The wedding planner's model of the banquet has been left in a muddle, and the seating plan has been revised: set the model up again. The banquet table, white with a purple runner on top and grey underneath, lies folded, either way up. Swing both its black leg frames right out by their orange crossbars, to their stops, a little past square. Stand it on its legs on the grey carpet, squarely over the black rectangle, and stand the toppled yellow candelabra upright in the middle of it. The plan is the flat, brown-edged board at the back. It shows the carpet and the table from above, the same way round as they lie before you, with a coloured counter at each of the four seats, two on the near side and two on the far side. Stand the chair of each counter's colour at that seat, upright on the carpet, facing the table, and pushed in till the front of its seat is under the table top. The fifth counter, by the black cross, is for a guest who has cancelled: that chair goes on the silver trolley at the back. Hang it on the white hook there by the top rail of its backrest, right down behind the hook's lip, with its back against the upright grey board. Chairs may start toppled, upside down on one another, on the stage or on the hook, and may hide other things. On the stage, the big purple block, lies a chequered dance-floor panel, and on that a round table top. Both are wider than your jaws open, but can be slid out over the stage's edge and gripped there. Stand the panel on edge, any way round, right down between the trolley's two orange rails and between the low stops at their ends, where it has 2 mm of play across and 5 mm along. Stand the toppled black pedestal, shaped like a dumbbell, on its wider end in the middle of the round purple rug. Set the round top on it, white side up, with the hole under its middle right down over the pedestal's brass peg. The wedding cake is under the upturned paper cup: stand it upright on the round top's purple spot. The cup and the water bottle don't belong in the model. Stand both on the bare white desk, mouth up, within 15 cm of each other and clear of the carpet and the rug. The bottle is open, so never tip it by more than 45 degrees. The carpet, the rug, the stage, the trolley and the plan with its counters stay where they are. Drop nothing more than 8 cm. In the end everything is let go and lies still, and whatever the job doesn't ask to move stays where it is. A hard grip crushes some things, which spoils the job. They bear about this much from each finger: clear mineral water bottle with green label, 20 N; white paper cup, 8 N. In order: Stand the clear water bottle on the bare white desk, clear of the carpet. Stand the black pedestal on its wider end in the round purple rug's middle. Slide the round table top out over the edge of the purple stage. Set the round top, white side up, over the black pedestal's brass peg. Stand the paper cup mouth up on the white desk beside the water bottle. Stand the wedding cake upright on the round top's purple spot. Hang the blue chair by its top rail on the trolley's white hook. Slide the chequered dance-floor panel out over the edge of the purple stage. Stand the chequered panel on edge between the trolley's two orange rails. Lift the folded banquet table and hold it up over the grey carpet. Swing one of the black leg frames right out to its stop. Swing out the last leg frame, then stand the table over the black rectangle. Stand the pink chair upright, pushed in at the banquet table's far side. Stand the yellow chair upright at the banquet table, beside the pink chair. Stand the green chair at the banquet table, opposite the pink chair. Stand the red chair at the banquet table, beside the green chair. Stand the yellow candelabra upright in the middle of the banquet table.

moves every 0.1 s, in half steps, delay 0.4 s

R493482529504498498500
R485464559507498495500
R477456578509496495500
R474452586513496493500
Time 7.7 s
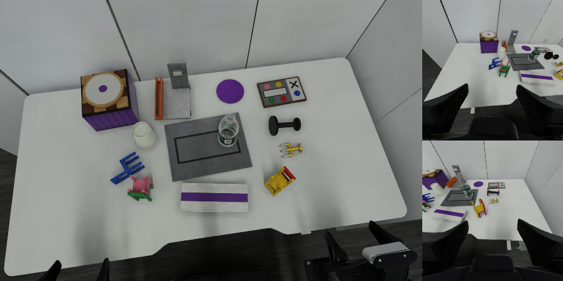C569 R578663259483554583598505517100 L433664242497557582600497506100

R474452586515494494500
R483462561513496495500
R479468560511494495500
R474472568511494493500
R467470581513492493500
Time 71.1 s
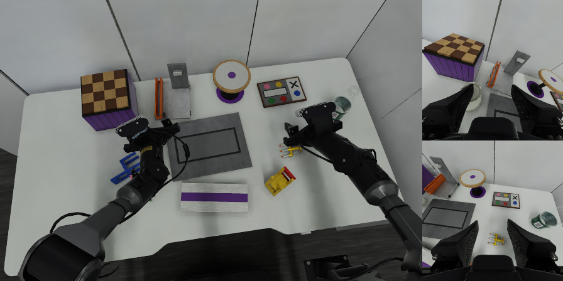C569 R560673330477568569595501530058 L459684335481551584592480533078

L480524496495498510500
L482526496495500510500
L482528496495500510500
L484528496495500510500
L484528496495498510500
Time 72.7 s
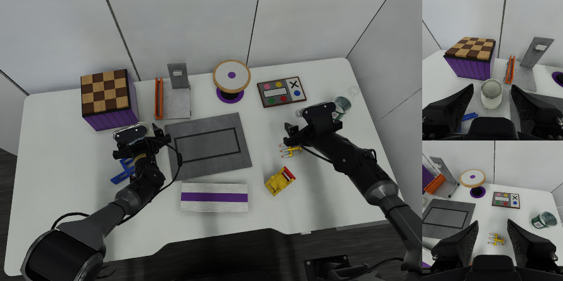C569 R560673330477568569595501530058 L449691331470552580594501535078

hold
L497518510
L494534517
L495542526
L499538530
L503526530
L503516526506500499500
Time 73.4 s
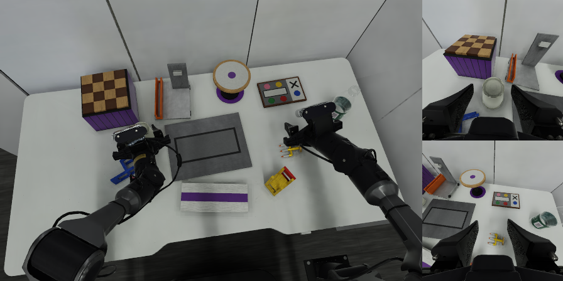C569 R560673330477568569595501530058 L448692331469553579594502535078

L504504521506500499500
L502494514506500499500
L503488512506500501495
L503486512506500501495
L503486510506500501495
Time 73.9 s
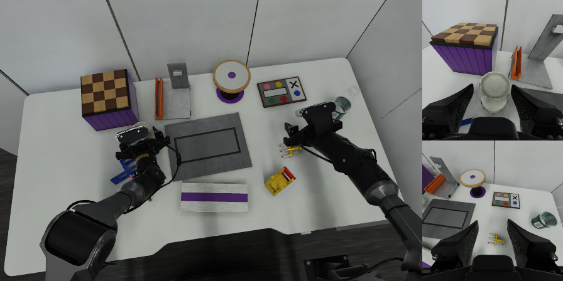C569 R560673330477568569595501530058 L447703334469555578593503535078

L503486510506502501495
L503490508504502500495
L504492504502500498495
L502496502502500498495
hold
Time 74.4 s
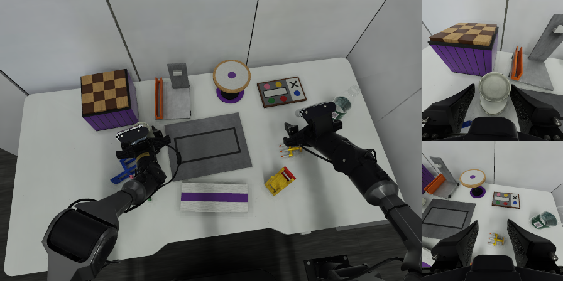C569 R560673330477568569595501530058 L447703335469554578593503536072

hold
hold
hold
hold
hold
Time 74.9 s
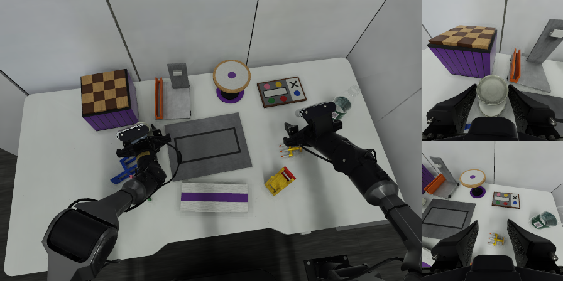C569 R560673330477568569595501530058 L447702336469553579594502535064

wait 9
L500500500500500500495
L500500500500500500495
hold
hold
hold
hold
hold
hold
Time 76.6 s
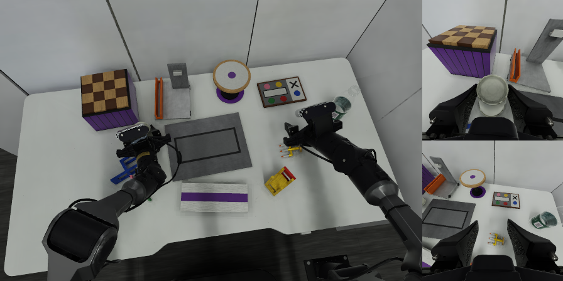C569 R560673330477568569595501530058 L447702336469553579594502535060

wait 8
L500500500500500500495
L500500500500500500495
hold
hold
hold
L500500500500500500509
hold
hold
hold
hold
L500480500
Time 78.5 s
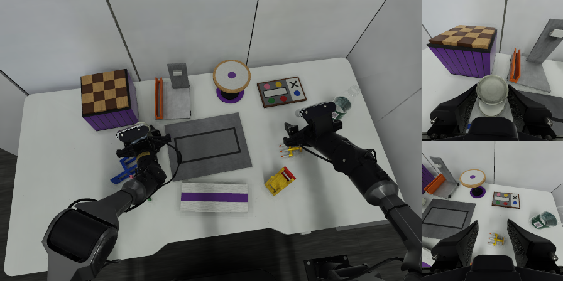C569 R560673330477568569595501530058 L447702336469553579594502535058

L500460500
L498436498
L500422498
L504416500
L506412503
L508440503
L508468503
L510488503
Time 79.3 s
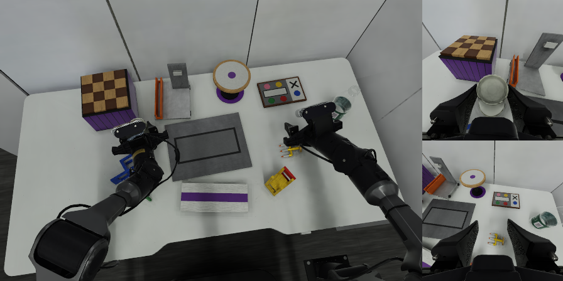C569 R560673330477568569595501530058 L446693335468552580593503536058

L512494503
L512492503
L510492503
L508492503
L506494503
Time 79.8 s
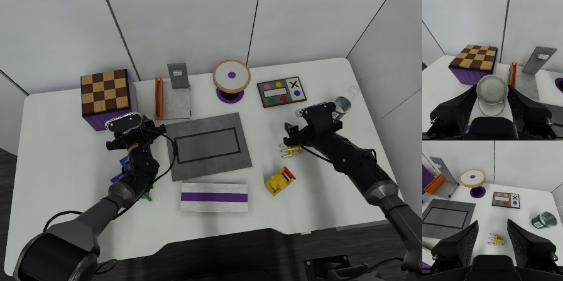C569 R560673330477568569595501530058 L446684335468552579593503536058

L504496502
hold
hold
hold
L511492505499500490500
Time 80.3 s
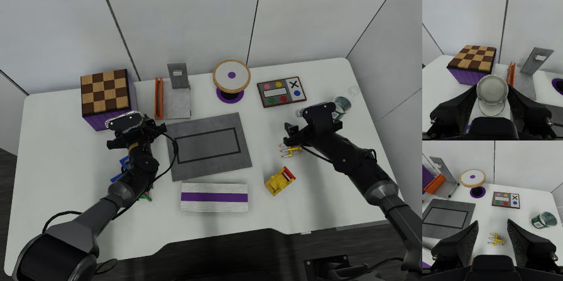C569 R560673330477568569595501530058 L447683336469552579594501535058

L523484513500502480500
L538492520502502468500
L550504524500504460500
L553516526499502456500
L553528526497502453500
R503504510506494487500 L554536522495502453500
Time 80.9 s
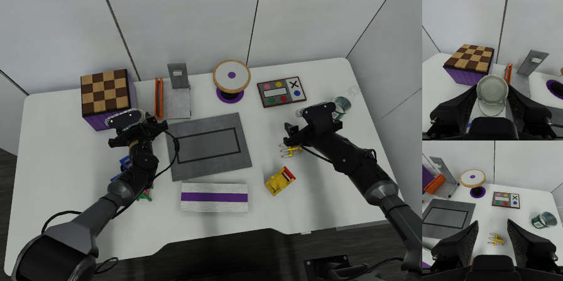C569 R560673330477568569595501530058 L449682336472554579594497535058

R506508521513488473500 L556536520493502453500
R503508528518482464500 L556532520493502455500
R498510534520480462500 L558530520493502455500
R488508533522476464500 L556530518491500455500
R482506532524474466500 L555530516489502455500
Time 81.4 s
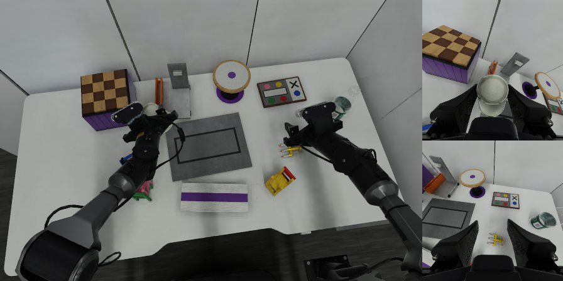C569 R560673330477568570595500531058 L461682341490558581589469533058

R472504531524472468500 L555528514487502456500
R467504529524470468500 L555526510487502456500
R459504524524466468500 L555524508485502456500
R453502521524466468500 L556524506483502456500
R446504514523464472500 L554524506481502456500
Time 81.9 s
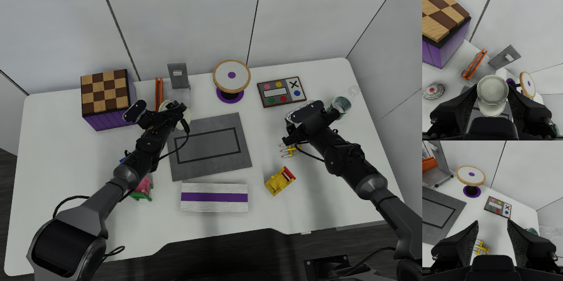C569 R561674337484562577586471542058 L474685346512561578573442535058

R440506512523462474500 L554524504481502456500
R435508507521460478534 L554522502479502455500
R429508502520458480534 L554520500477502457500
R424510494518458482521 L553518498474504459500
R421512489518456484500 L551518496474504459500
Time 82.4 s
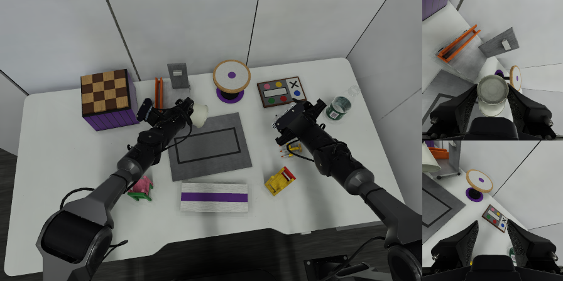C569 R553674341478553582567447552058 L486687347532561572554425539058

R420514481516456486500 L547518493474506461500
R418518477513454487500 L547518491474506461500
R419520471511454489500 L543514491472504463500
R425522470509458493500 L539514490474504465500
R439516473507466495500 L529512491477502473500
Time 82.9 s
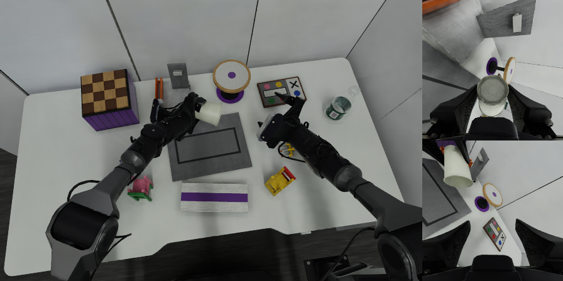C569 R542675342464546581545433559092 L497687347550558564532419549058

R448516482504476498500 L517514494486502484500
R455516491504482500500 L506514497491500493500
R458514497502486500500 L500516500
R464508502504486500500 L498516500
R468504502504488500500 L498516500
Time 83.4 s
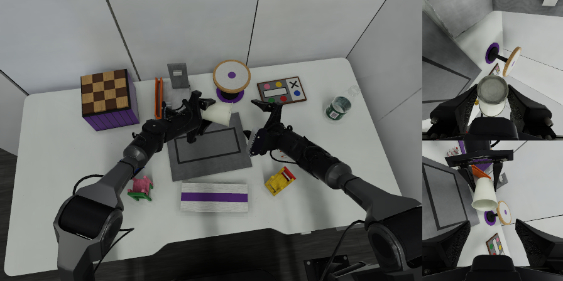C569 R529678337445544571521425562092 L506686346565553554514422560058

R470504501504490500500 L498516500
R470504501504490500500 L498512500
R472504501504490500500 L500508500
R475502503504492500500
R480500502502494500500
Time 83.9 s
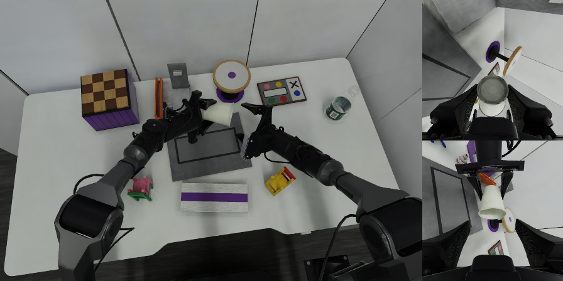C569 R522682336439544566515424563092 L507687345567553553512423562058

R484498500
R488498501
R490500501
R490498501
R490498501
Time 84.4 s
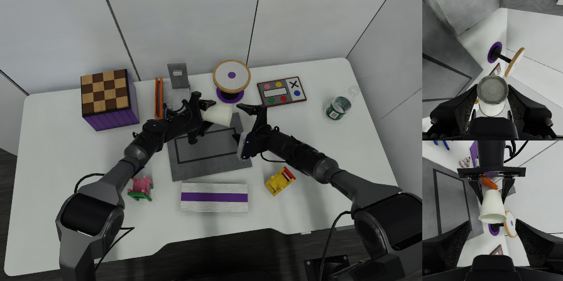C569 R519683336437543565512424563092 L506688345567553552512424564058

R492500501
R494500499
hold
hold
hold
hold
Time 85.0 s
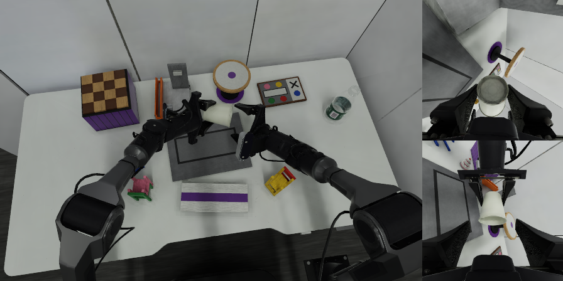C569 R518683336437543564511423563092 L506688345567553552512424564058

hold
R486508515
R475516527
R475518527
R479518526
R483516522
R485516523
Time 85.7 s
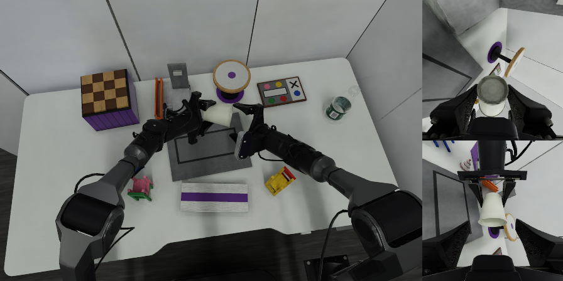C569 R516683337436543564512423563092 L506688345567553552512424563058

R490514519
R494512513
R495512511
R494512513
R494512513
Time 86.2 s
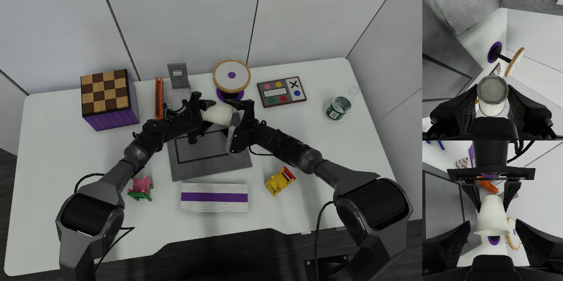C569 R511686342435542563512423563092 L506688345567553552512424563058

R494512513
R499508508
R504506504
R506506503501502494495
R506506503501502494495
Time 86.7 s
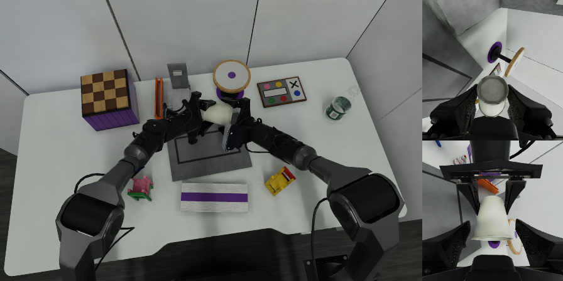C569 R509688344435542563512423563092 L506688345567553552512424563058

R506504503500502496495
R504504502500502496495
R504502502500502498495
R504502502500502498495
R502500500500500500495
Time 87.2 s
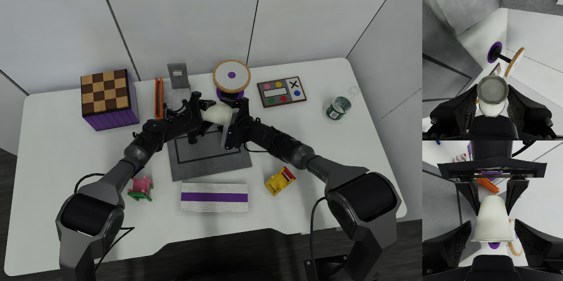C569 R508689344436543563511423563087 L506688345567553552512424563058

hold
hold
hold
hold
hold
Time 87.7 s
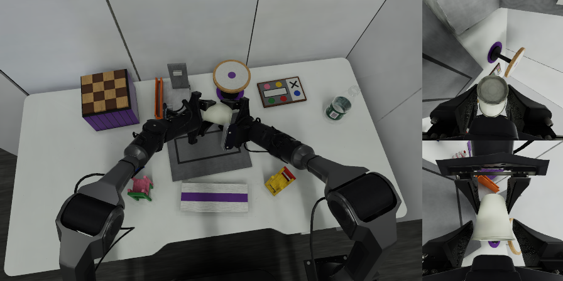C569 R509689345437543564511423563080 L506688345567553552512424563058

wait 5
R498500500500500500495
R498500500500500500495
hold
hold
hold
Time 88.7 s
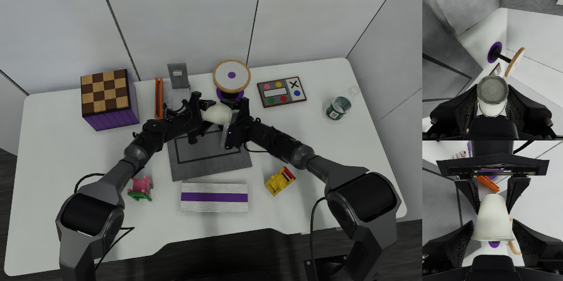C569 R509689345436543564511423563078 L506688345567554552512424563058

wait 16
R500500500500500500495
R500500500500500500495
hold
hold
hold
hold
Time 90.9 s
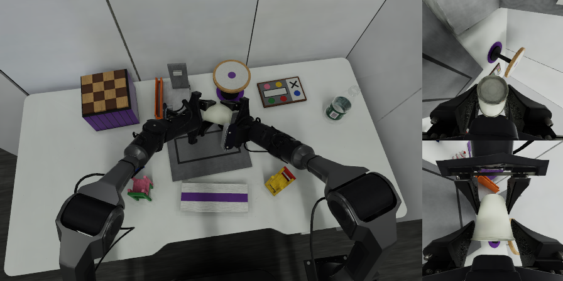C569 R509689345436543564511423563072 L506688345567553552512424563058

R500500500500500500495
R500500500500500500495
R502500500500500500495
R500500500500500500509
hold
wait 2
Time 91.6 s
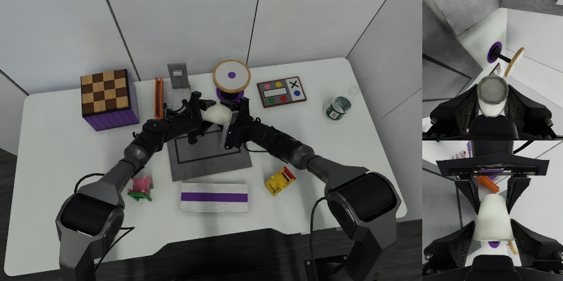C569 R509689345436543564511423563071 L506688345567553552512424563058

hold
hold
L500500500500500500520
L500500500500500500520
L500500500500500500511
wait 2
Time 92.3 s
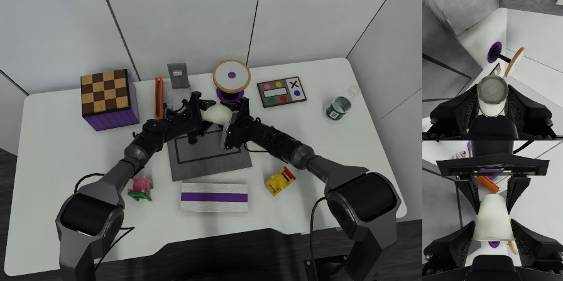C569 R509689345436543564511423563071 L506688345567553552512424563062

hold
L485490488
L472480477
L456466461
L446450456
R527490511507502489500 L436448463504502504500
R552480522513504477500 L427452470505504511500
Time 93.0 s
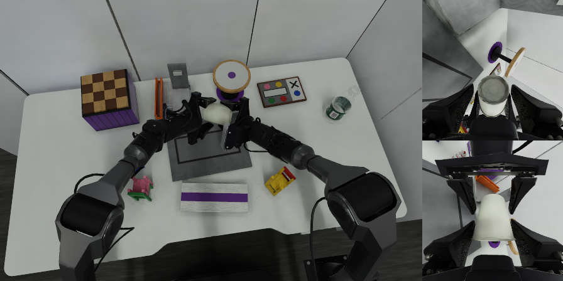C569 R509689345436543564511423563071 L506688344567554551512424564077

R550478520515504475500 L440466479505504511500
R558478520515504473500 L435476487506508517500
R560480519513504473500 L428478492506510523500
R566484519511506471500 L418478495507510527500
R573488516511506469500 L412472498509510529500
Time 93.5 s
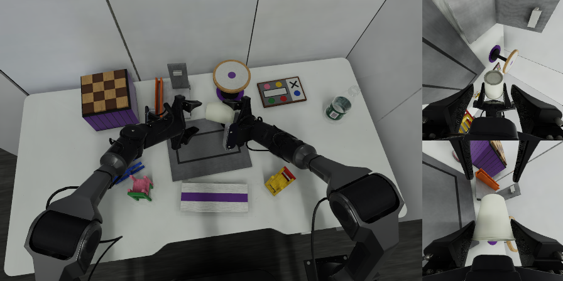C569 R512688346439545565507421561071 L494680338565555552516423562077

R573492514510504467500 L411466500511512529500
R573496510508504467500 L415466501511512527500
R576504506506504466500 L415466501511512529500
R578508503504506466500 L413466501511512529500
R576510500504506466500 L415466501511512529500
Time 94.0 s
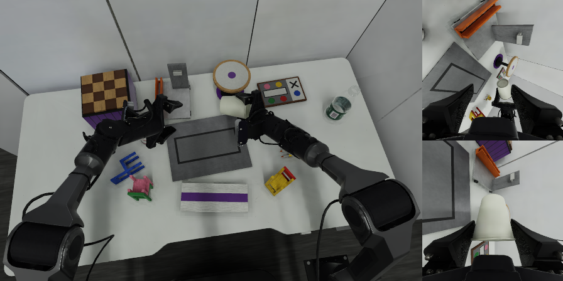C569 R524685350450550571492416554071 L478678336559564549533425558077

R579514497500504466500 L413466501513512530500
R581516495498504466500 L413466501513514530500
R579516493498506468500 L415466501513514530500
R580518489496506467500 L413466501513514532500
R582520487496506465500 L413466501513514532500
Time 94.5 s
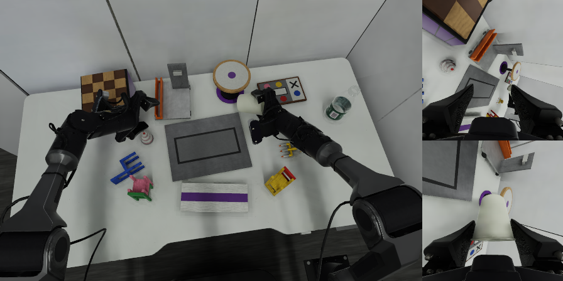C569 R537685352463556574474417550071 L461674336551572547552431550077

R580520485494506467500 L415466501513512532500
R587522481492504463500 L444472500510508521500
R591524476490504461500 L472480499507504511500
R581520479492502467500 L492484499506502505500
R581520475490502467500 L498484500
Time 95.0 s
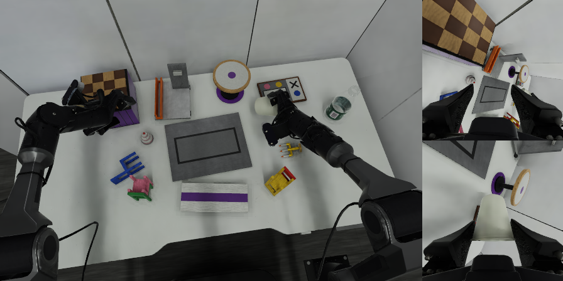C569 R552688351478563574458425551071 L443671336540578547570440539077

R586520471488502464500 L500484500
R577518472487502468500 L500486500
R582518469485504468500 L500488502
R584518465486504466500 L500494502
R576514466487504470500
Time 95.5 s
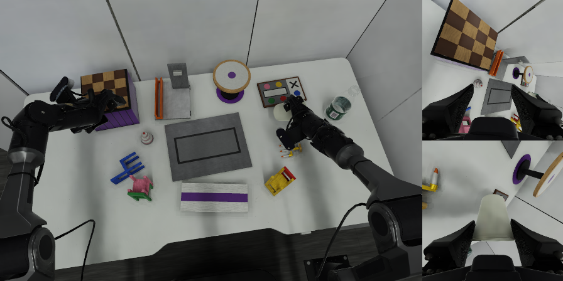C569 R567692348494570571442439555071 L438669336536580548575444536077

R581512463485504468500
R585510459484502466500
R577508462485502468500
R579506458483502468500
R577502458483502470500
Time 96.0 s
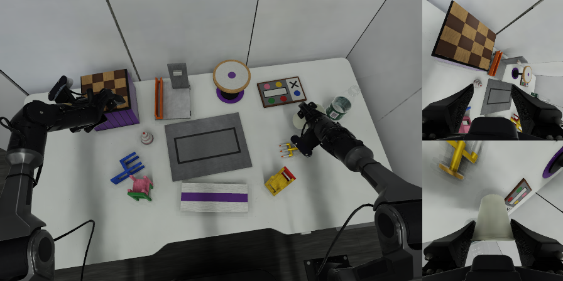C569 R582694344510575565431457559071 L438668336536579549575444535077

R575500460483502470500
R556502466486502476500
R546506469488502481500
R541508470490502485500
R539510472490502485500
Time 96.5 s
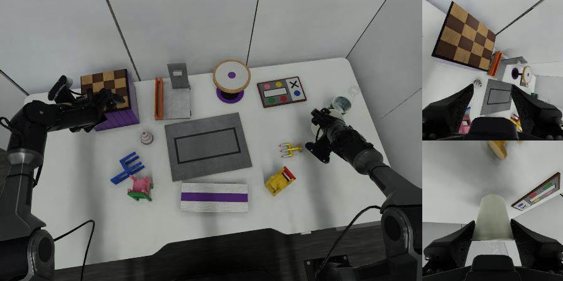C569 R596695338524577559425476562071 L438668336536579549575444535077

R537508474491502487500
R531508477493502487500
R529508477493502489500
R528508479493504489500
R529508477493504491500
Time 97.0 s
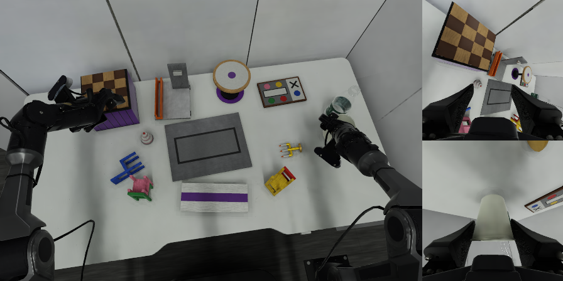C569 R603695335533577555423488563071 L438668336536579549575444535077

R526508479493504491500
R522510480495504493500
R516508484494504495500
R514508485496504498500
R512508485496504498500
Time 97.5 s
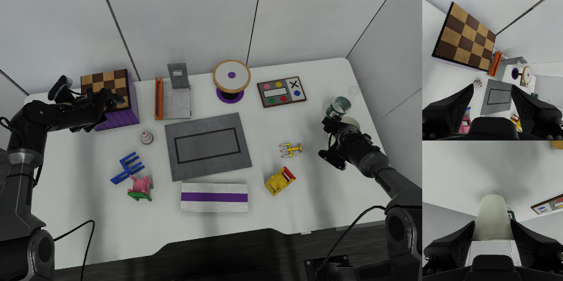C569 R607696333537576553422494562071 L438668336536579549575444535077

R512508485496504498500
R512508485496504498500
R509506487
R507502493
R502500496
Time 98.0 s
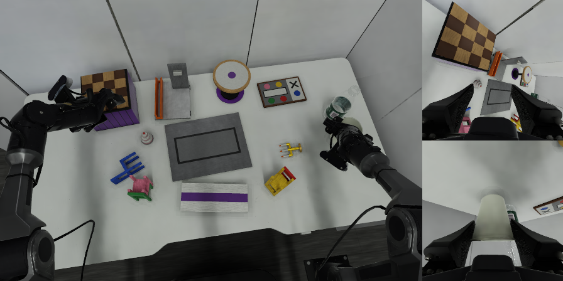C569 R608696332538576553422496562071 L438668336536579549575444535077

hold
hold
hold
R500508500
R500516500
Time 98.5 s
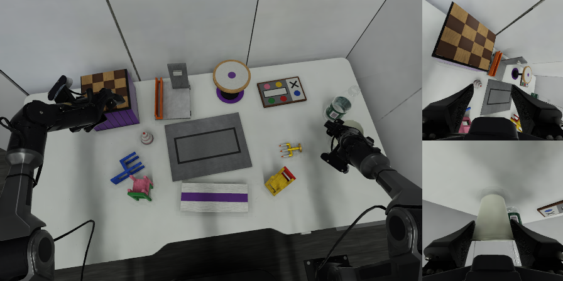C569 R609697331540577551423498564071 L438668336536579549575444535077

R500520500
R498524502
R496526502
R496526504
R496526504
R496520504
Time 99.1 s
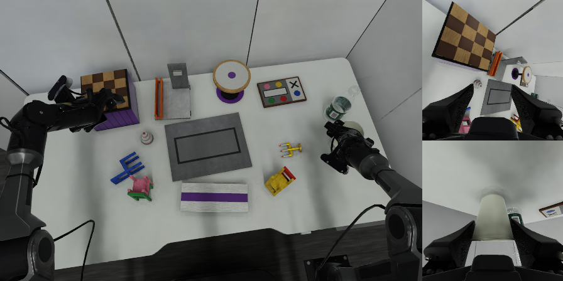C569 R610698330541576551423498564071 L438668336536579549575444535077

R496514502
R494510501
R494508501
R494508501
R494508501
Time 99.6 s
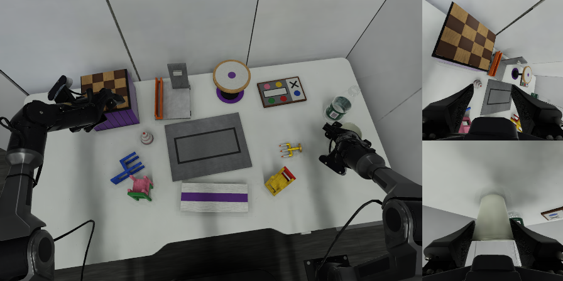C569 R610701330541576551423498564071 L438668336536579549575444535077

R496508500
R496504500
hold
hold
hold
